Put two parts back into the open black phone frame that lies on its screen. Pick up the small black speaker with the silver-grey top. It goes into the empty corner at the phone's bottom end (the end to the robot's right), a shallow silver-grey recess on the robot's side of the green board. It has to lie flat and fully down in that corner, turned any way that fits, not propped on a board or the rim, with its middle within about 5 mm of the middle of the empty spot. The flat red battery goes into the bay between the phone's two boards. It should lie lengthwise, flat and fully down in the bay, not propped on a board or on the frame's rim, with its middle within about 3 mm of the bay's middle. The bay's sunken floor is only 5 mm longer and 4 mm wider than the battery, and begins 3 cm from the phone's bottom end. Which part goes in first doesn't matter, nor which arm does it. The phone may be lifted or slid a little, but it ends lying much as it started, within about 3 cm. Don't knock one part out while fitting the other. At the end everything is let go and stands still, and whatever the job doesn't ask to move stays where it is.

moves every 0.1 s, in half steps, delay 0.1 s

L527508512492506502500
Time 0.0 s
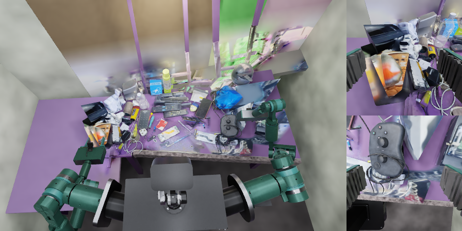C562 R606797395499597525600501503080e629775336 L380797367498538592600497503080e382775228

L558520523484512504500
L586524537479518507500
L604528544474522510500
L610526547473522508500
L608528548473522508500
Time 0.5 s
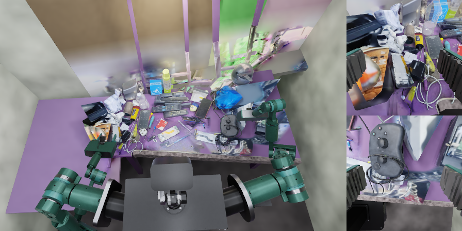C562 R606797395499597526600501503080e629775336 L398802375507554584600502491080e380785247

L611528549474524510500e524536653
L611528549474522510500e538522653
L607530546471522509500
L607532546471524509500
L606536544475522509500
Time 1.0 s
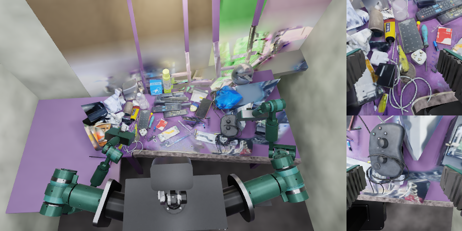C562 R606797395499597526600501503080e629775336 L426810389516574565596505471080e389791285

L603540542477520508500
L600546541477520508500
L599546539477520508500
L599546539476520506500
L599548539476518506500e549442598
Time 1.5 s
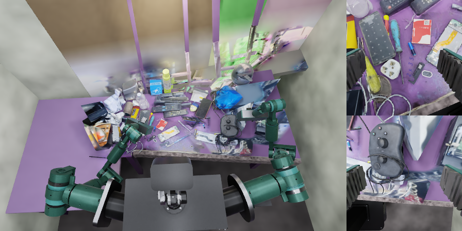C562 R606797395499597526600501503080e629775336 L452822401520588544589503454080e404784312

L573536529483514507500e532450576
L545522519489510506500
L522512506494506501500
L507506496
L501506493
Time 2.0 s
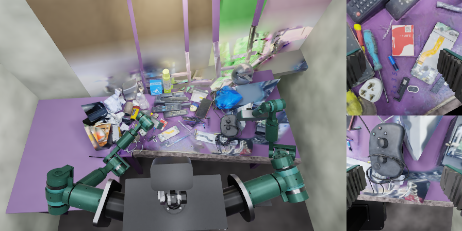C562 R606797395499597526600501503080e629775336 L467828407521592532584500446080e412775327

L499506494
L499506494
L499506494
L498504496
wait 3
L506526511504498498500
L512552523507498496500
L519578531511496494490
L523592538514496492490
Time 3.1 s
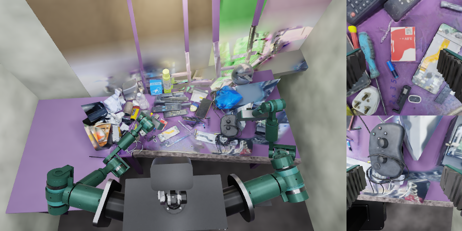C562 R606797395499597526600501503080e629775336 L469836410523591536584500446077e413775326

L520580532509498495500e508488511
L517560527e517474527
L509532520
L505514509
L505506504
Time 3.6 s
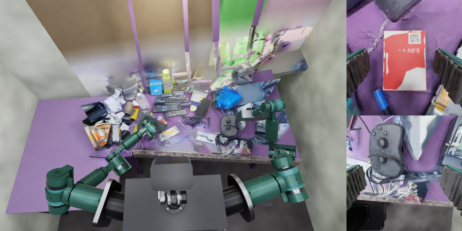C562 R606797395499597526600501503080e629775336 L472852417524588541585501448070e416772328

L504504503
hold
hold
hold
hold
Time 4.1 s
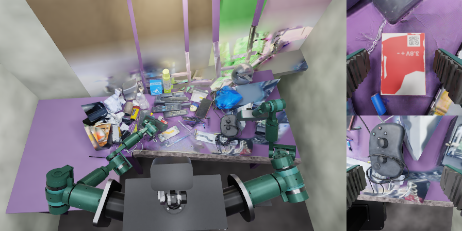C562 R606797395499597526600501503080e629775336 L473853417524588541585501448070e417771329

L502504504
L505510509
L508510510
L508508507
L505506504
L503502505
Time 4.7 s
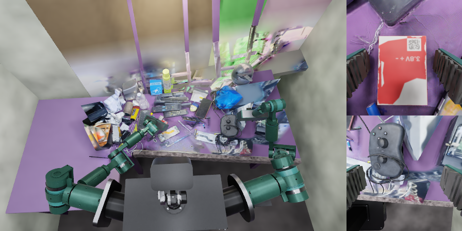C562 R606797395499597526600501503080e629775336 L474855419524588541585501448070e420769330

hold
hold
hold
hold
L500500500500500500478
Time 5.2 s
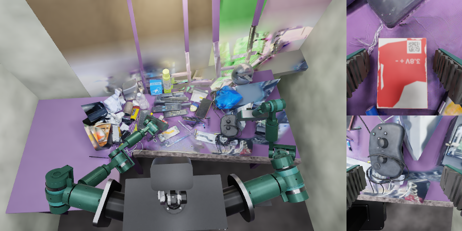C562 R606797395499597526600501503080e629775336 L474855419524588541585501448070e421768331

L500502500500500500478
L500500500500500500487
L499500498500500500492
L500500500500500500492
L500500500500500500492
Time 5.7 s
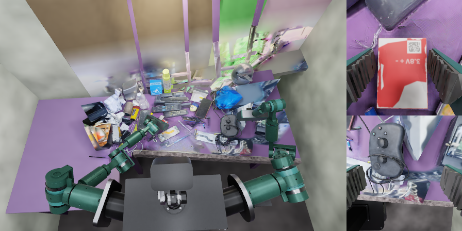C562 R606797395499597526600501503080e629775336 L475855419525588541585500448057e421768331

hold
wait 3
L500478500
L500458500
L509450484500510500490
L513448470500520500490
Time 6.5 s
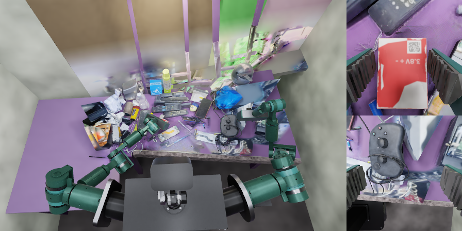C562 R606797395499597526600501503080e629775336 L476849419526588540584500446057e419769330

L524472444498536501490
L535494426498550501490
L537506418497552499490e467514493
L539504422499552498490e470508500
L530522459500530500490
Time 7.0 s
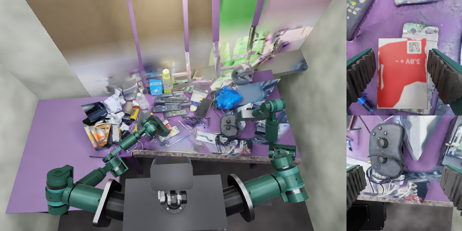C562 R606797395499597526600501503080e629775336 L484844402539588527556501417057e412774327

L526540493498508501490
L517532502
L514512504
L505506502
L503502501
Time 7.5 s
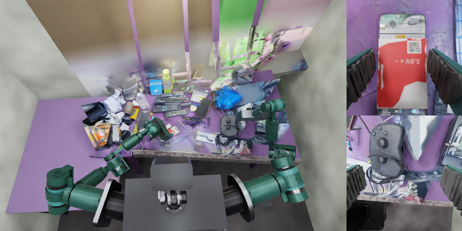C562 R606797395499597526600501503080e629775336 L488851399540589523549500413057e414773328

L501502502e490496508
Le490498508
hold
hold
hold
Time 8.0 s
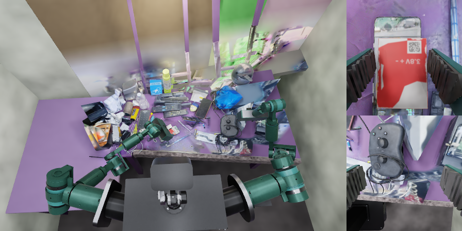C562 R606797395499597526600501503080e629775336 L490851399541589522549500413057e414772329

hold
hold
L500508504
L500516512
L501512511
L503504505
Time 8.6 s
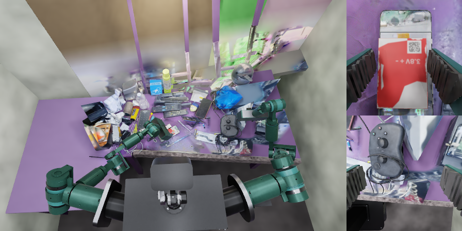C562 R606797395499597526600501503080e629775336 L488853401540589523549500413057e415771330

hold
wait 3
L504500498
L508500493
L506500494
L504500498
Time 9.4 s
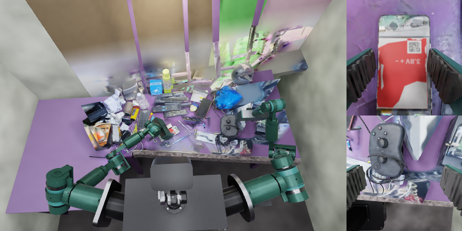C562 R606797395499597526600501503080e629775336 L489853401540589523549500413057e416770330

hold
hold
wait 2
L500500500500500500514
L500500500502500499509
hold
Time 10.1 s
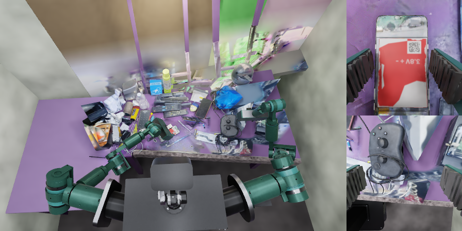C562 R606797395499597526600501503080e629775336 L490853400541588523549500413067e416771330

hold
hold
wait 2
R478506494500484500500 L500490500
R457514487501470502500 L500478500
R432522480501456502500 L497438499
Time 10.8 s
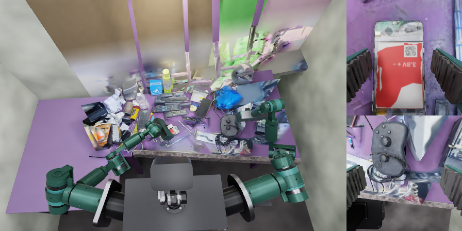C562 R603798394496597525599501510080e629776335 L491851400541588523549500413065e415771329

R417526477501446502500 L495402498
R413526475501442502500 L450410488
R413526475503442501500 L410430476
R413526475504442503500 L384450468498500501505e392528482
R413528475502442504500e499496503 L379456466498500501505e392522477
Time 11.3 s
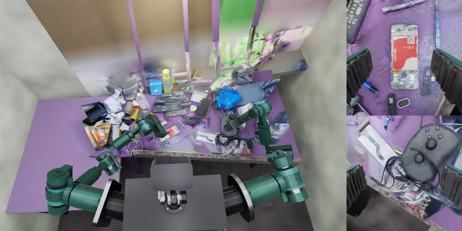C562 R581805388483596522581501558080e626778333 L479831397541588523548501412067e400775329

R416530475501442502500e496494509 L375460463499500503505
R419530476501442502500 L378460464
R413536475501444502500 L378460464
R408540473501444502500 L377460462
R405546472501442502500 L377460462500498500506
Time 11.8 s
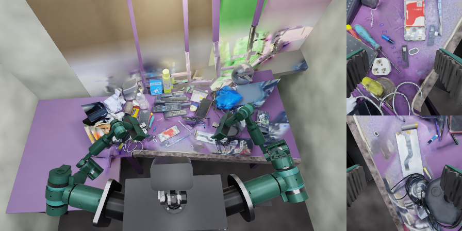C562 R558814381473596510539501592080e622778334 L447819387541588523548501413073e374778322

R406552474502442504500 L378460464500498500506
R406554474502444504500 L409470472
R405556472503444501500 L439480481
R429540479503458501500 L472490490
R451526486501472502500 L490498499
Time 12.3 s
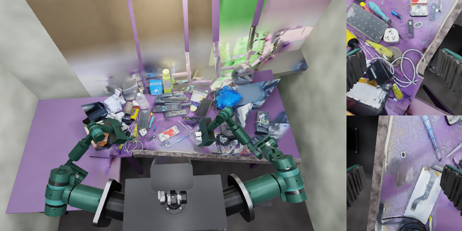C562 R534828374469595496488500599080e610777337 L424811380541588523549500413079e356776314

R477512495500486500500
R493502499
hold
hold
hold
R503512501500500500490
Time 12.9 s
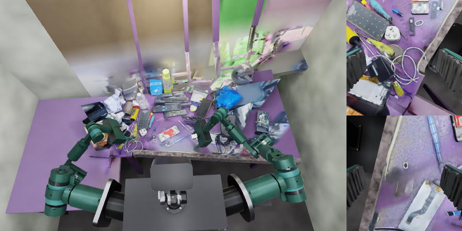C562 R529830373470595494478499598080e606777338 L423811380540588524549501413079e355776314

R504522503500500500490
R503532505500500500478
R506540506500498500481
R506544506500498500472
R506544506500498500480
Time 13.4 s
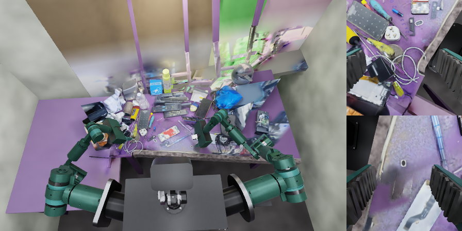C562 R531839375470595494478499597049e606778336 L423811380540588524549501413079e355776314

R500546504500498500476
R496548502498500501484
R486548496498500501492
R477548495
R479530495
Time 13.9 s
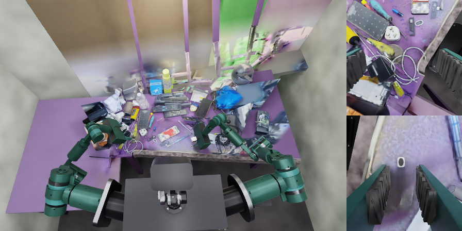C562 R529850375470595493477500597027e605779334 L423811380540588524549501413079e355776314

R489516497
R496508500
R497504499
hold
hold
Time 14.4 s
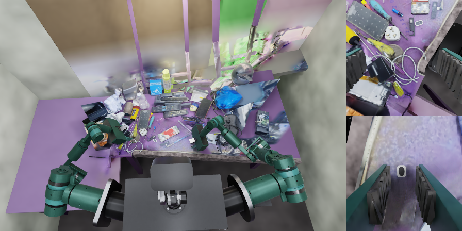C562 R527854374470595493477500597026e602780333 L423811380540588524549501413079e355776314

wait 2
R496506497
R494512497
R493512495
R493512495
R496508497
R497504499
